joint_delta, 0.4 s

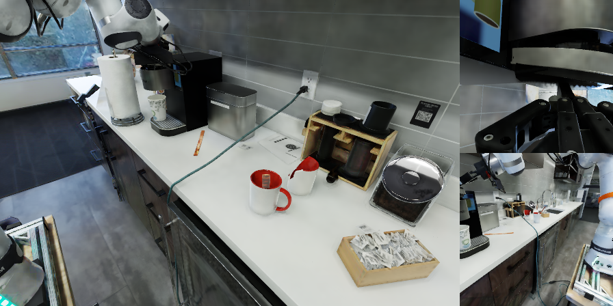R joints -12 19 51 -101 48 162 -73, 647 456 355, 40 76 -51, -88 47 1, 0. Camera 226 -571 527, 53 65 -54, 78 -63 1

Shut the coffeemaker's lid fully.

R486502516486526517469500
